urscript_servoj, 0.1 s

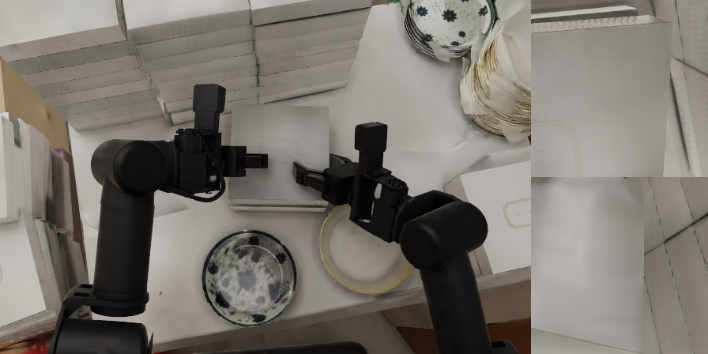R joints -9 -12 7 -106 -43 63 -5, 496 -100 92, 61 48 -63, 26 -87 -41, 76. L joints -37 4 -11 -76 61 85 31, 515 27 94, 26 -43 -86, -23 -90 38, 71. Camera 221 14 987, 28 -2 -96, -8 -100 0
servoj([-0.1495, -0.2175, 0.1173, -1.8480, -0.7554, 1.0986, -0.0859]) # right
rq_move(74) # right
servoj([-0.6394, 0.0611, -0.1976, -1.3237, 1.0705, 1.4793, 0.5386]) # left
rq_move(84) # left

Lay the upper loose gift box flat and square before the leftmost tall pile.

servoj([-0.1574, -0.2091, 0.1171, -1.8709, -0.7775, 1.1211, -0.0817]) # right
rq_move(82) # right
servoj([-0.6511, 0.0693, -0.2173, -1.3205, 1.1591, 1.4745, 0.5841]) # left
rq_move(92) # left
